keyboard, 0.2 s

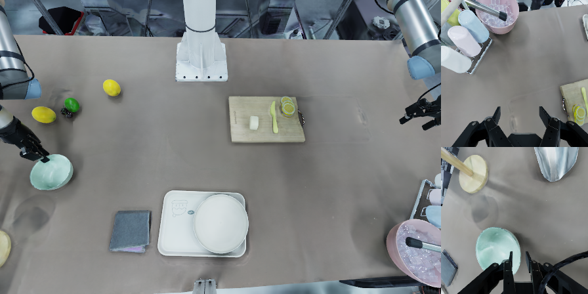R -612 744 285, 16 96 -25, -51 30 81, 33. L 714 590 372, -13 99 -8, -98 -12 18, 87. Camera 808, 5 91 42, 100 -6 0

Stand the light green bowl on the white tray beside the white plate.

R> f1 x1
